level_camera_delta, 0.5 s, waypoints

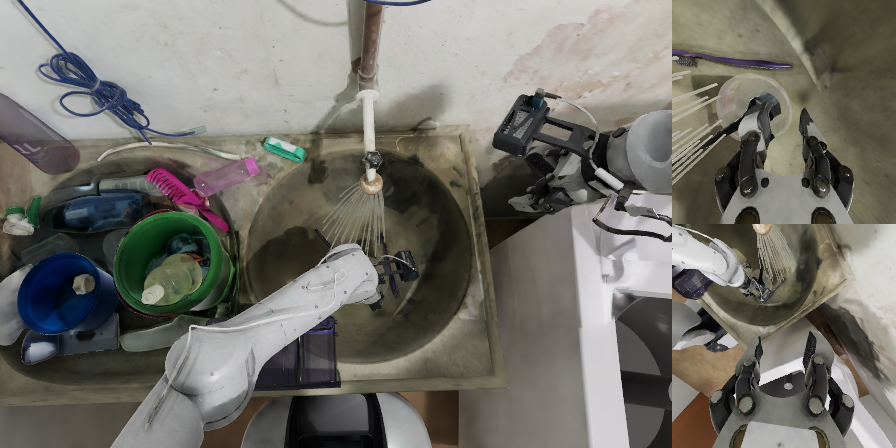R 269 519 217, -30 94 19, 57 1 82, 60. L 100 988 125, 30 95 -3, 29 -12 -95, 35. Camera 854, 0 96 30, 100 0 0

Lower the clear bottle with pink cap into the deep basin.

R500500500500500500501 L496420503500500499502
